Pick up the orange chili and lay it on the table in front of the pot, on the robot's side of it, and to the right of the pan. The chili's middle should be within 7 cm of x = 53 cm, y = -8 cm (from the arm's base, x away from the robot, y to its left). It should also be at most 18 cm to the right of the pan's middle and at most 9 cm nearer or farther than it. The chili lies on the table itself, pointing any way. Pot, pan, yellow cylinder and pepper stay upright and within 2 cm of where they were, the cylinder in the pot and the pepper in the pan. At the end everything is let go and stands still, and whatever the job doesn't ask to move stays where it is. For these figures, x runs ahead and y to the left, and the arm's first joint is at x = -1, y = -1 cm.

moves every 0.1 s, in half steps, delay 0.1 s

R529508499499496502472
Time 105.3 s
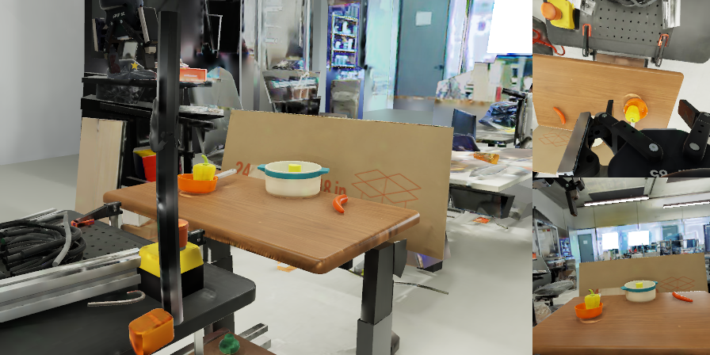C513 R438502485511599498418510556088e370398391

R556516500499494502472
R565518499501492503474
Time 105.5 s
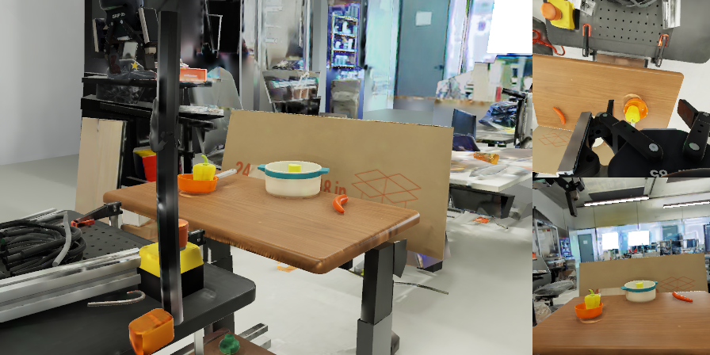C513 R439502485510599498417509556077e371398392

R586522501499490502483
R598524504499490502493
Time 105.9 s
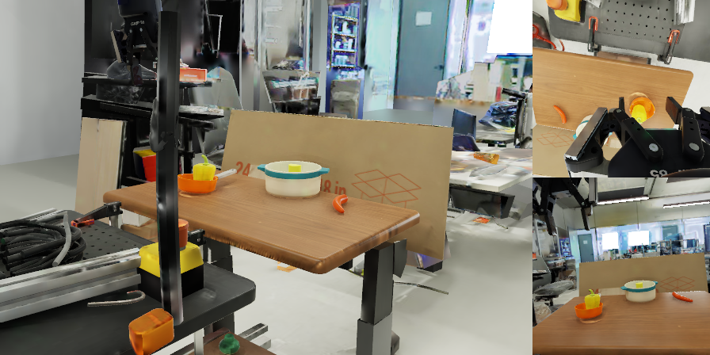C513 R448506484509600499416508553060e375396396

R596522509497490501500
R598524508497490501500
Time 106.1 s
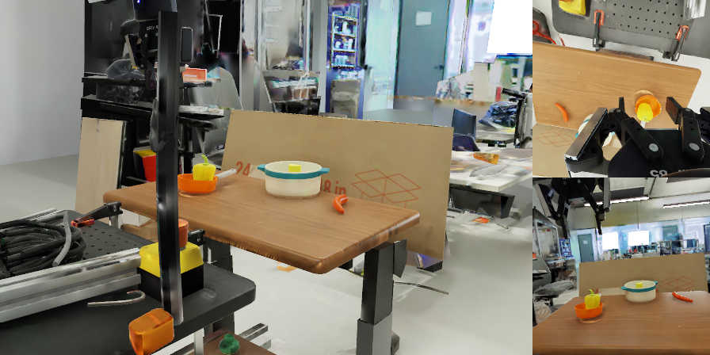C513 R454508484507600500415507552060e379396399

R607526508498488499500
R593522506498490499500
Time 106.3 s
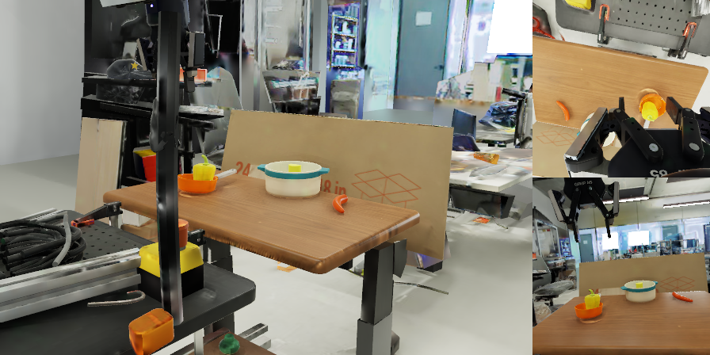C513 R459510484507600499414506551060e383395403

R595526507498490499500
R599528506499490502500
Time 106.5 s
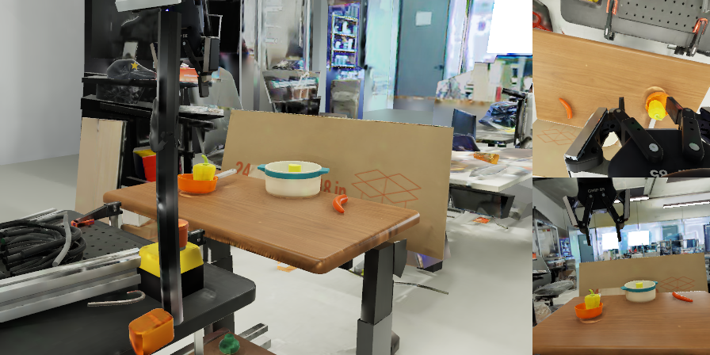C513 R465512484507600499413506549060e387395406

R607530508499488502500
R593526506500490500500
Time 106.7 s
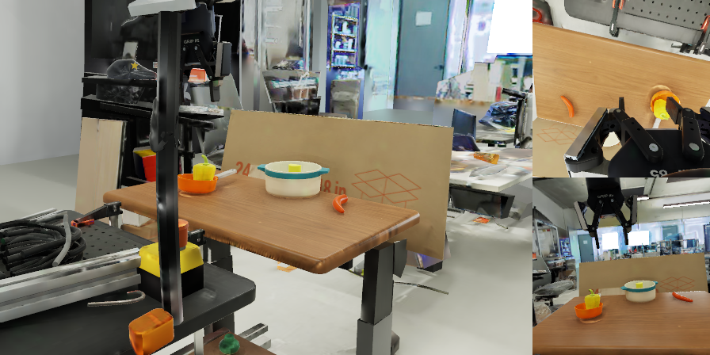C513 R472514484506600499412505547060e392395410

R595528507500490500500
R596532507500490500500
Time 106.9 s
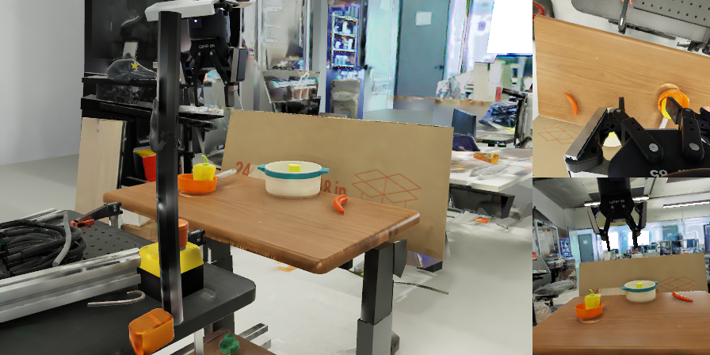C513 R477516484505600499411505546060e396396413

R605534509499488502500
R592528508499490502500
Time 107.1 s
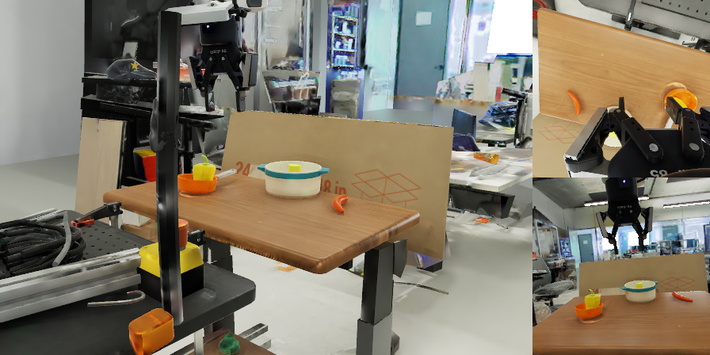C513 R483519483505600499410505543060e401397416

R593532510501492503500
R595534511501492503500
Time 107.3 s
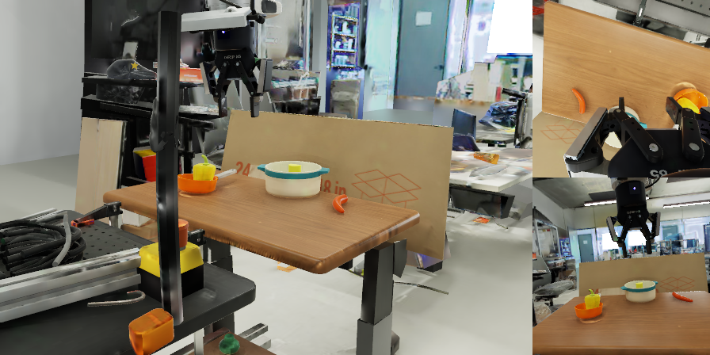C513 R488521483505600498409505542060e404398419

R601538512503490503500
R589532511504492502500
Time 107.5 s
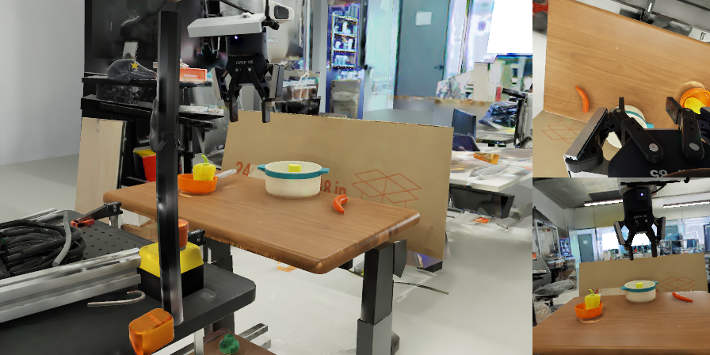C513 R495524483504600498409504540060e409400422

R590536511504492502500
R593538510504490502500
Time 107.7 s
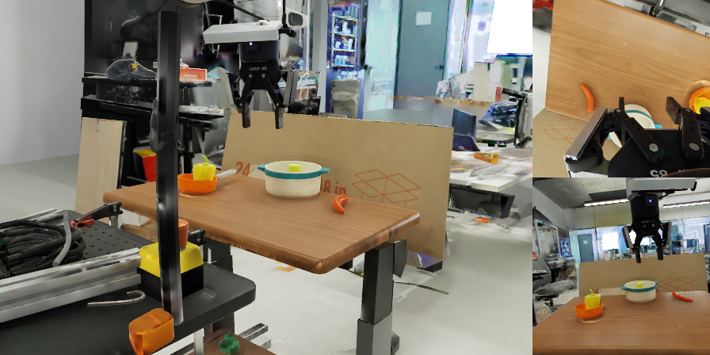C513 R500527483503600498408504539060e414402425

R601542512503490503500
R589536511504492502500
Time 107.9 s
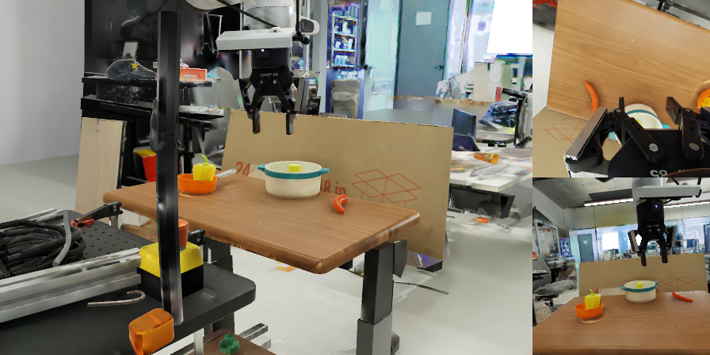C513 R504529483503600499407503537060e417404427

R589540511502492501500
R590544511501490503500
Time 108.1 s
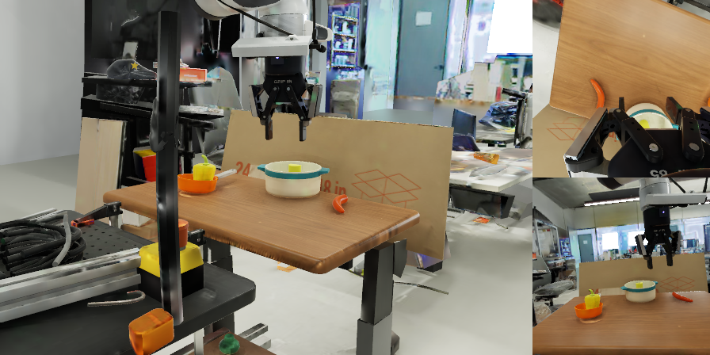C513 R510532483502600499407503536060e421406429

R593546510503490503500
R582540510503492503500
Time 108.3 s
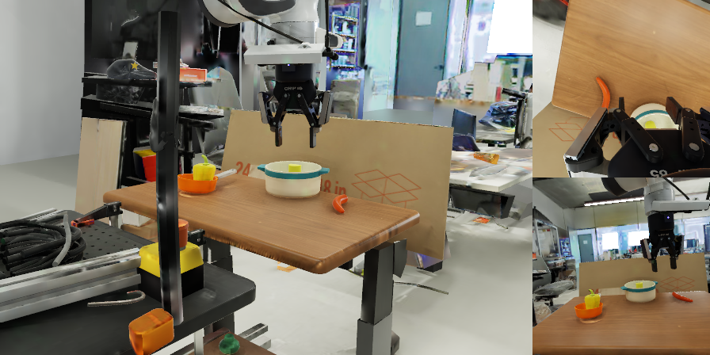C513 R516535483502600499406503534060e426410432

R574542509503492503500
R563536509503492503500
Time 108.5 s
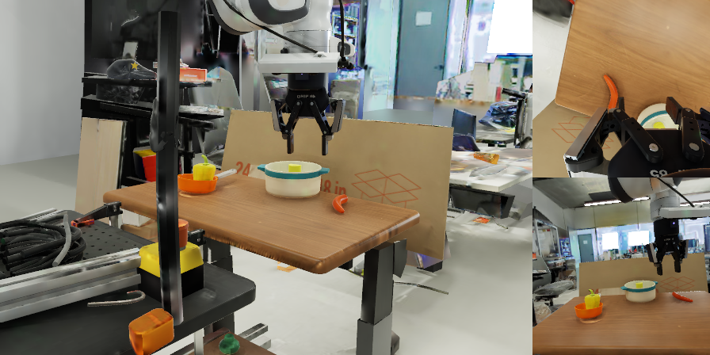C513 R520538483502600499406502533060e430413433

R556532510503492503500
R547526511503494503500
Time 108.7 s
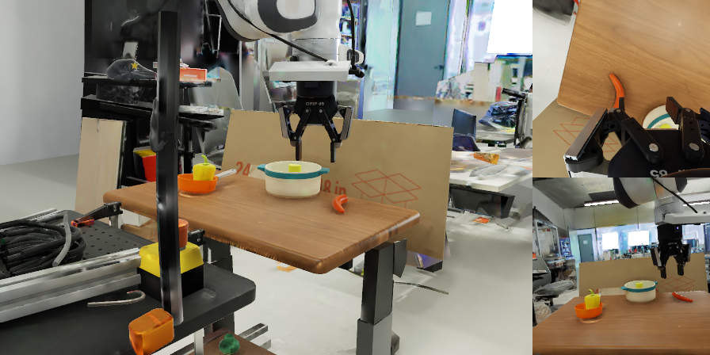C513 R524542483502600499405502531060e433416435

R541520510503496503500
R535516510503496503500
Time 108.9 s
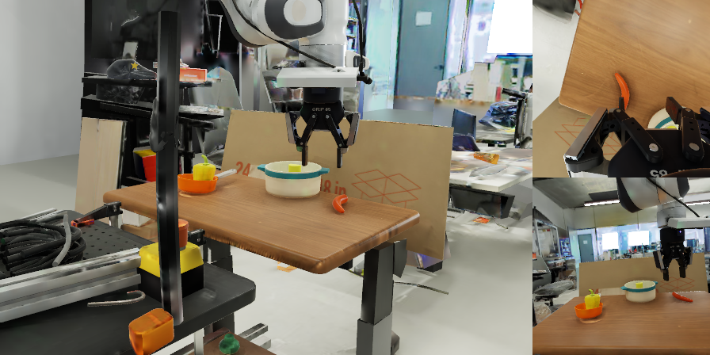C513 R526544483502600499405502530060e435418435

R530512510503496503500
R527508509503496503500
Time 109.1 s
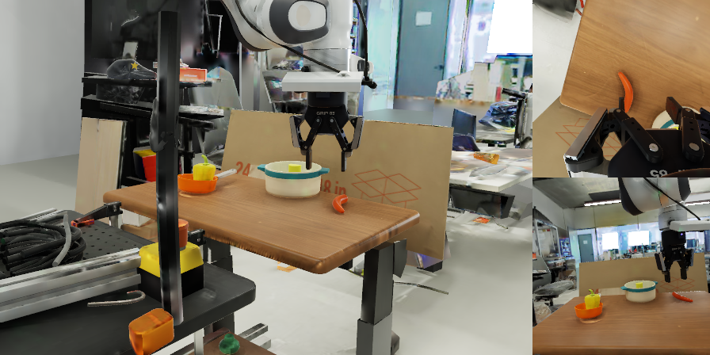C513 R528545483502600498405502530060e437420436

R525508508503496503500
R525508508502496505500
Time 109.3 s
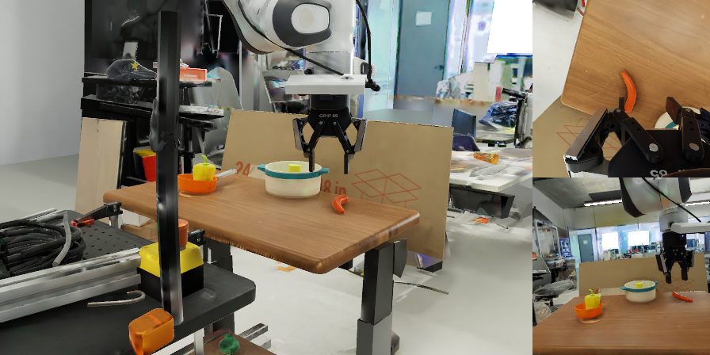C513 R530547483502600498404502530060e438421437

R521506507502496505500
R517502507503496503500
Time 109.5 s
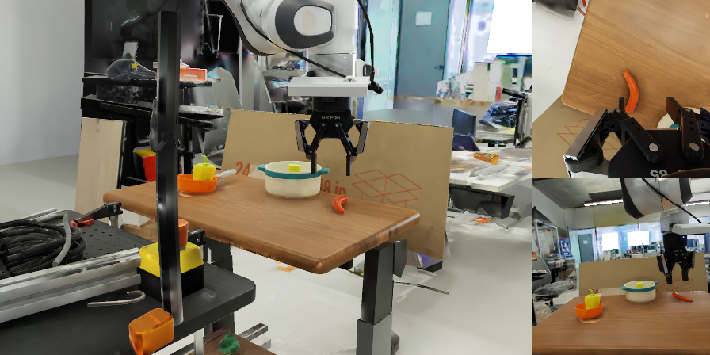C513 R531547483502600498404502529060e439422437

R514498508505498504500
R510496508505498504500
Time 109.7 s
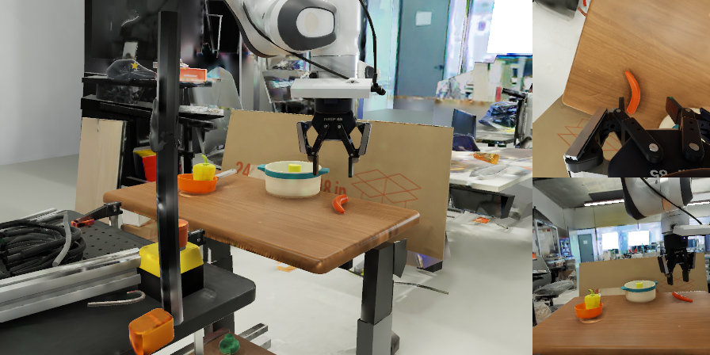C513 R531548483501600498404502529060e439423437

R510494508
R508494508
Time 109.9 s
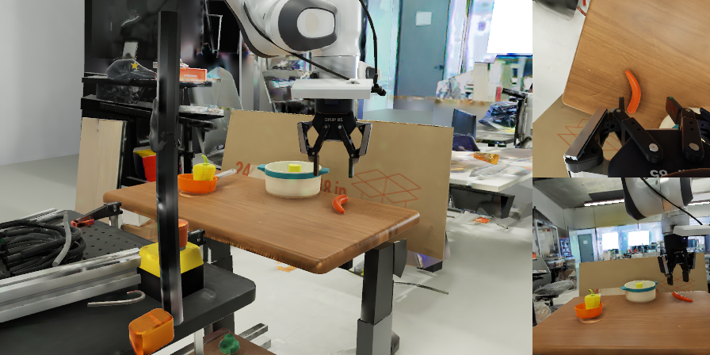C513 R531548483501600498404502529060e439423437

R507496505
R506498502
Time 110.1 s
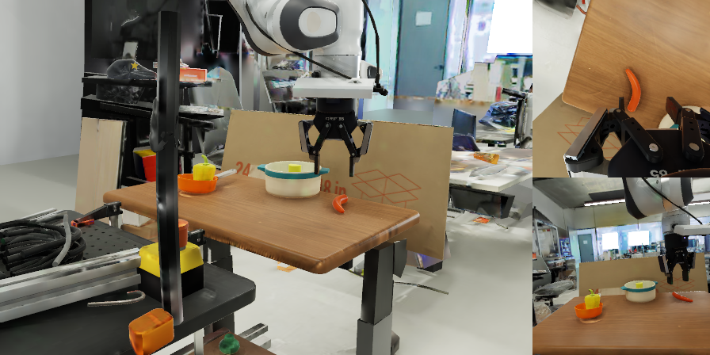C513 R532547484500600499404501528060e440423437

hold
hold
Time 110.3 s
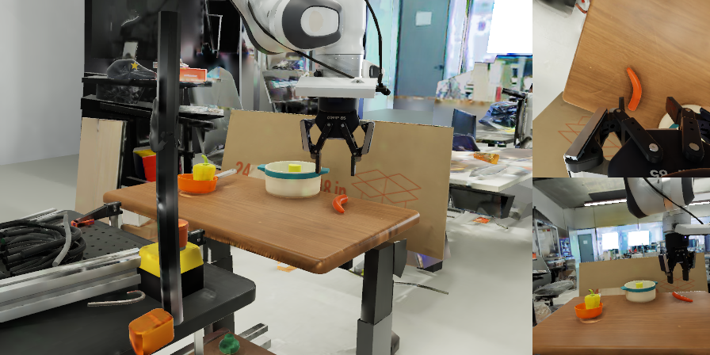C513 R532547484500600500404500528060e440423436

hold
hold
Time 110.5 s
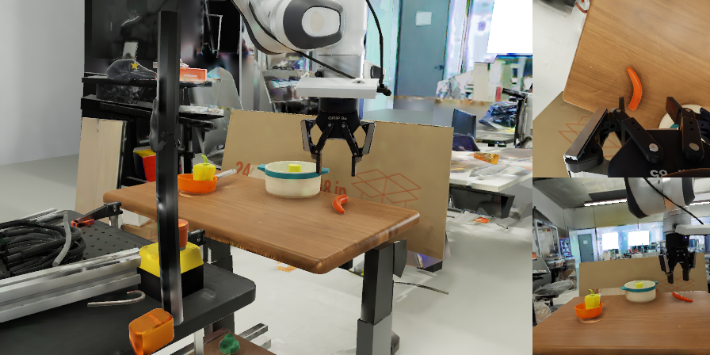C513 R533547484500600500404500528060e441424436

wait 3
R503522503
R504540506
R506544507
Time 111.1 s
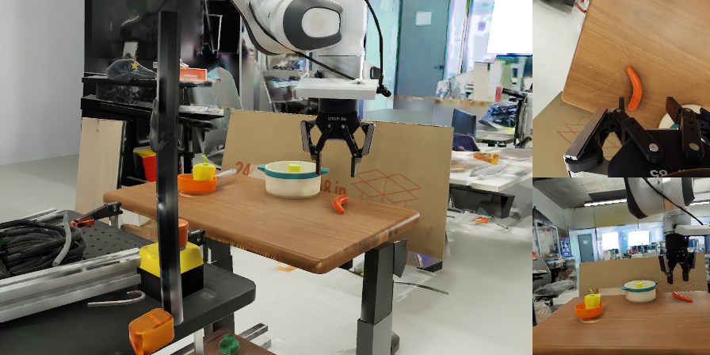C513 R532548484499600500404499528060e441424437

R510548508501502498500
R513544510
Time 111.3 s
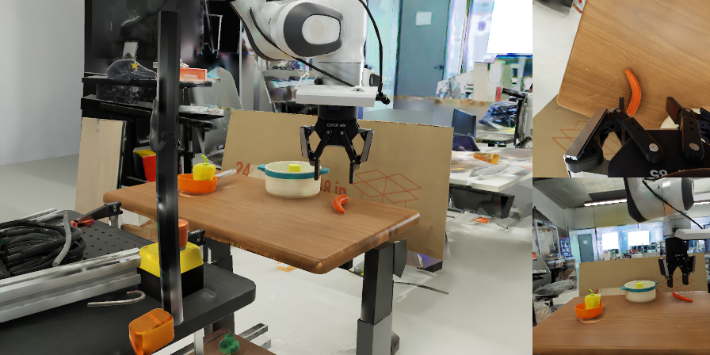C513 R532552484498600499404498528060e442426437

R514538508502504494500
R514532508502504494500
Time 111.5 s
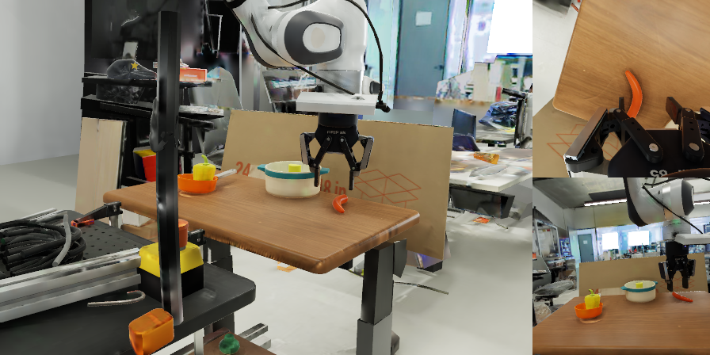C513 R532555484498600499404498528060e443428438

R512528507502504494500
R512524507
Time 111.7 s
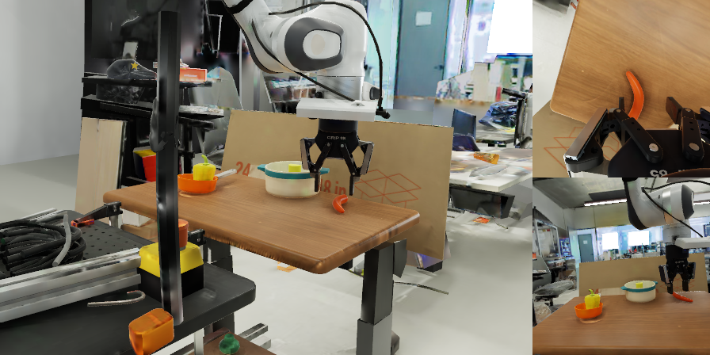C513 R532557484498600499404498528060e444429439

R512522507
R512522507
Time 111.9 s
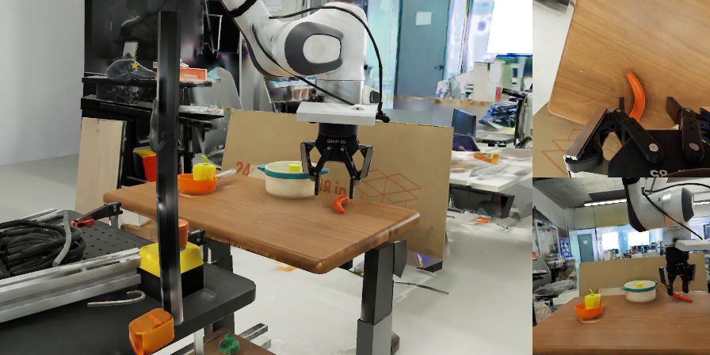C513 R532559484498600499404498528060e444430439

R512520507
R510514506
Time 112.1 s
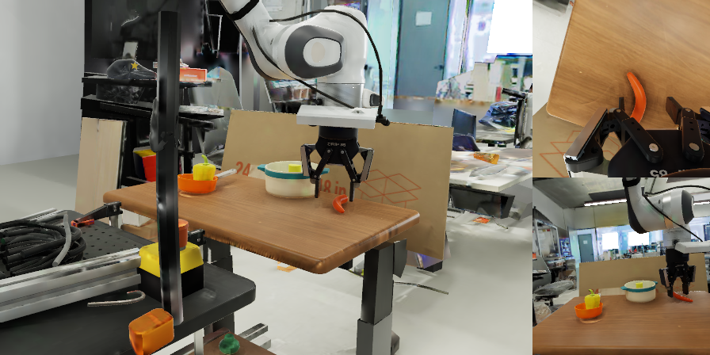C513 R532560484498600499404498528060e445431439

R510510506
R510506506
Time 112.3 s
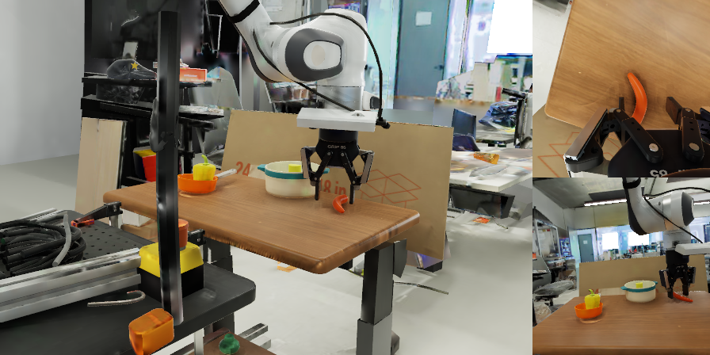C513 R532561484498600499404498528060e445431439

R510504506
R508502506502504496460
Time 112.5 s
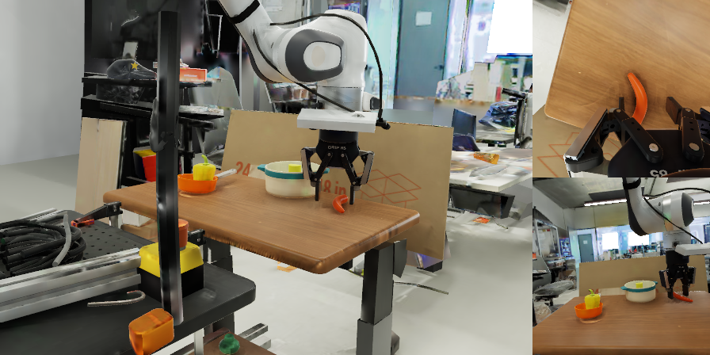C513 R532561485498600499404498528060e445431440

R508502506502504496460
R507502505502504496460
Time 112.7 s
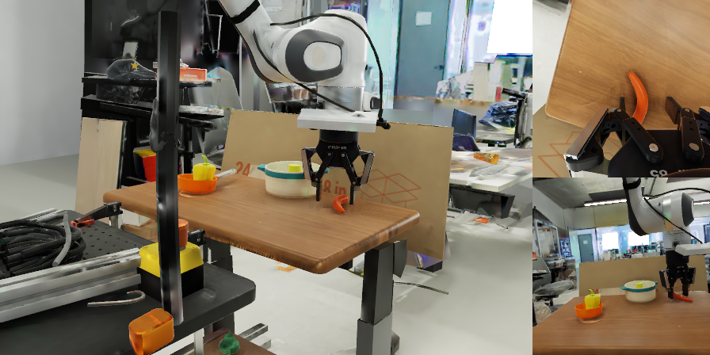C513 R533561485498600500404499528054e445431440

R505504504500504496460
R502502501499502497461
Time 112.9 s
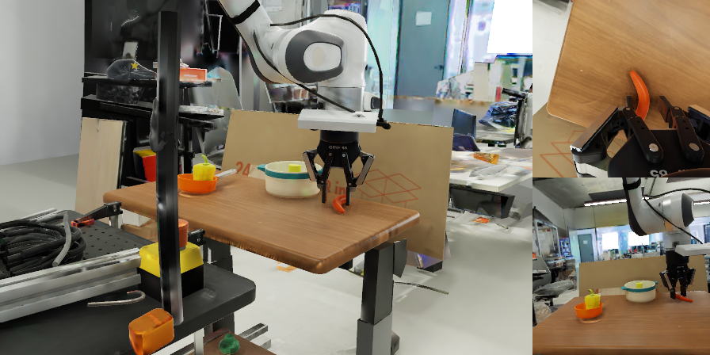C513 R534561485500600500404500529031e446432440

R500502500498500499470
R499500497498500499479
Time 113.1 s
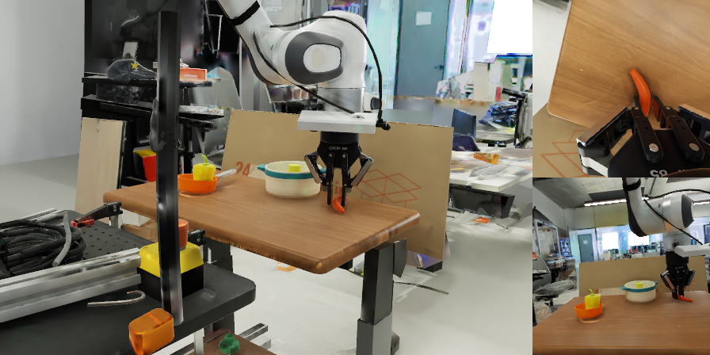C513 R534562485500600500405500530018e446432440

R499498497498500499486
R499498497498500499487
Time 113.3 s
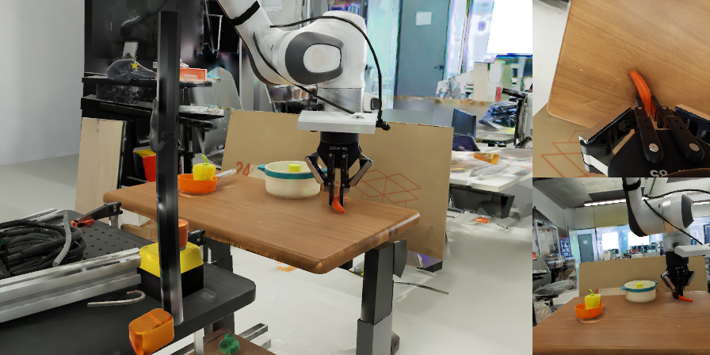C513 R534562486500600500405500530014e446432440

R499498497498498499487
hold
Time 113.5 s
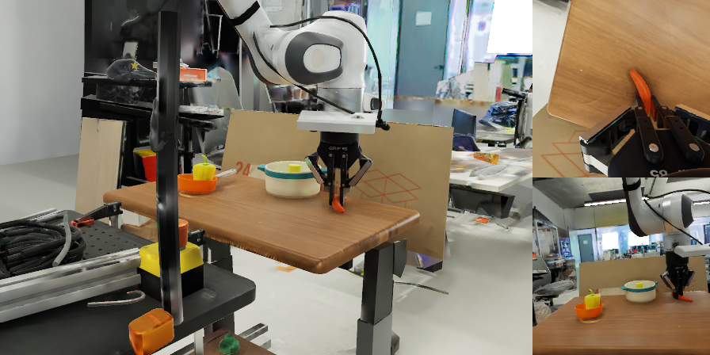C513 R534562486500600500405500530014e446432440

hold
hold
hold
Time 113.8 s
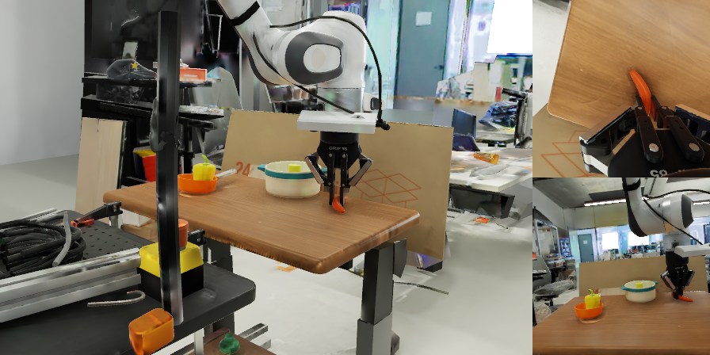C513 R534562485500600500405500530014e446432440

hold
hold
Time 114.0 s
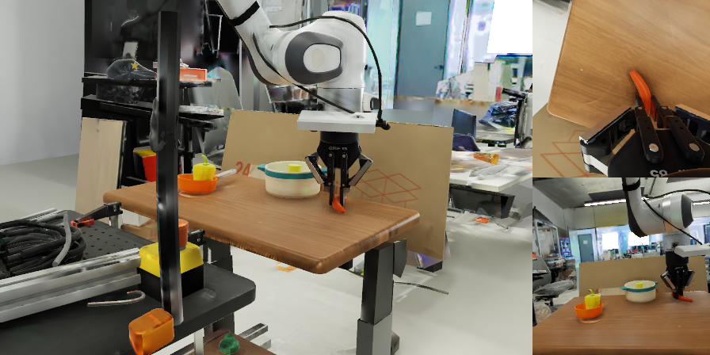C513 R534562485500600500404500529014e446432440

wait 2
R494474493
R489450489
R462424471
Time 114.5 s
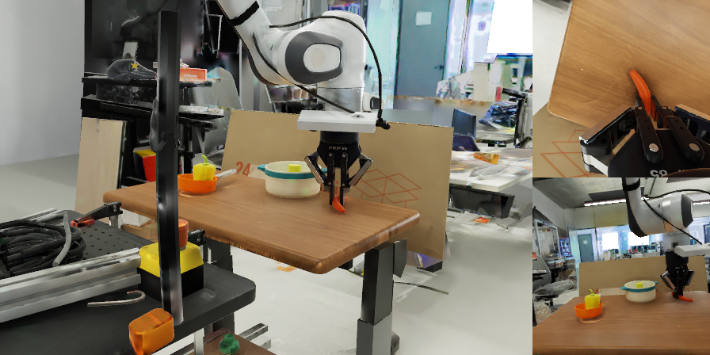C513 R534561486501600500404501529014e445431440

R432406450
R403414441
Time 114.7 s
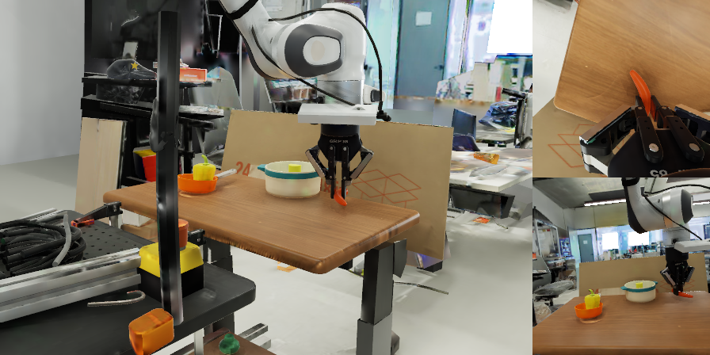C513 R533556485502600500404502529014e443427438

R387430438
R385448444
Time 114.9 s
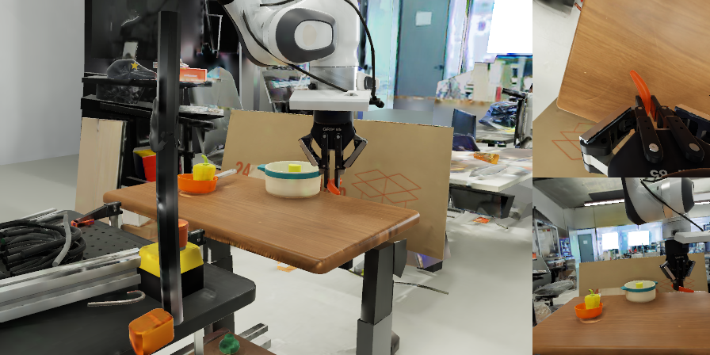C513 R529551482501600500404501529014e440423436

R382466460
R381478475
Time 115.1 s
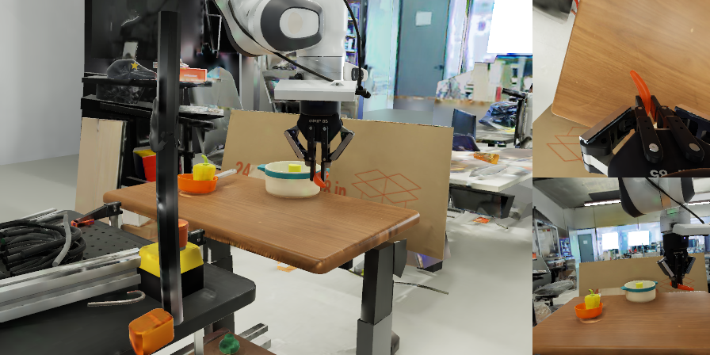C513 R520547478500600500404500529014e434416433

R385484485
R388492504
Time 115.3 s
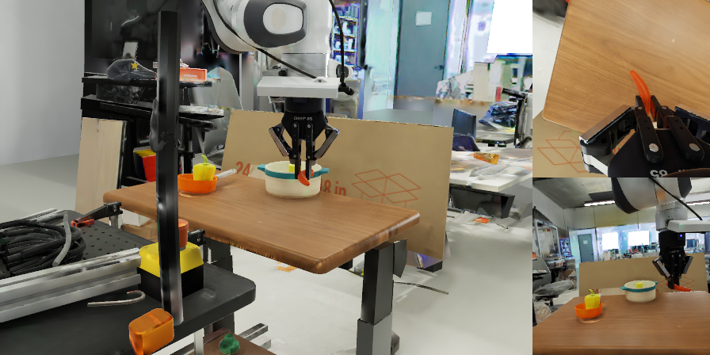C513 R514547478500600499404500529014e431413432

R394496517
R401500524
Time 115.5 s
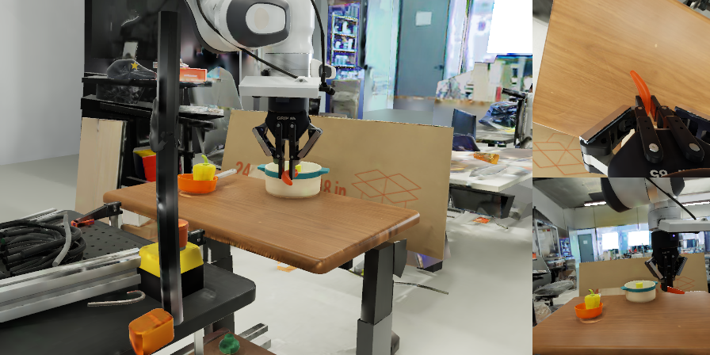C513 R507547478500600499404500529014e427410431

R410512534
R420522541
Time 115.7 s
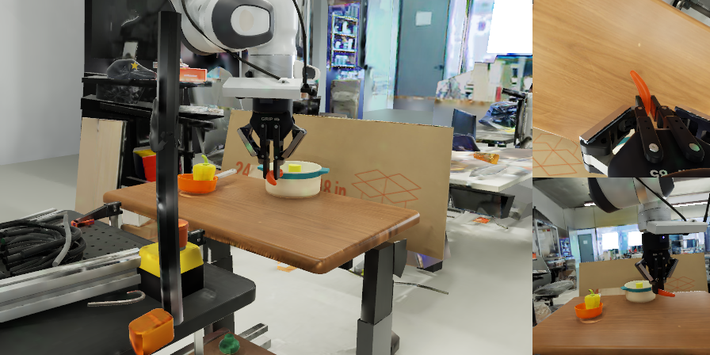C513 R499548482500600499404500529013e424409432

R431526541
R451520530
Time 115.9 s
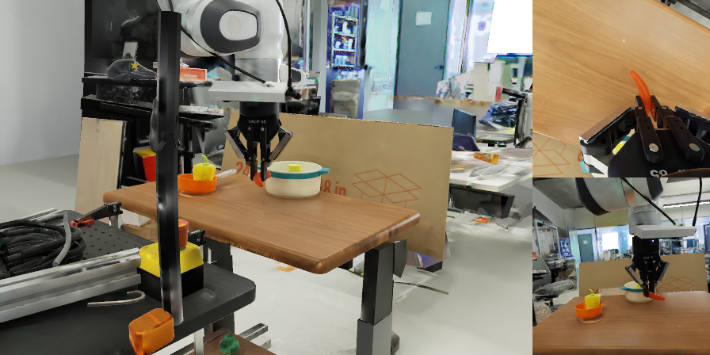C513 R494550485500600499404500529013e423409433

R470528520
R484534513
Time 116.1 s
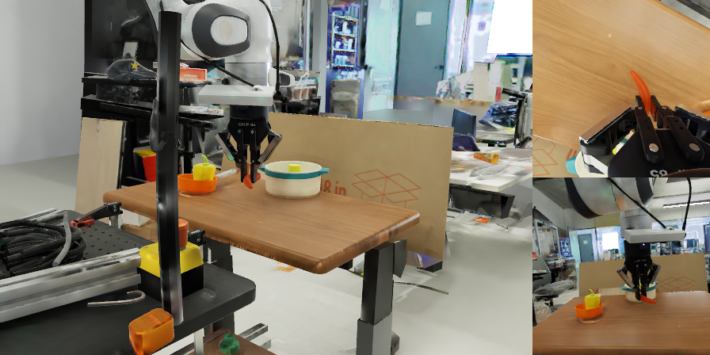C513 R490551488500600499404500529013e422409434

R490540509
R492540508
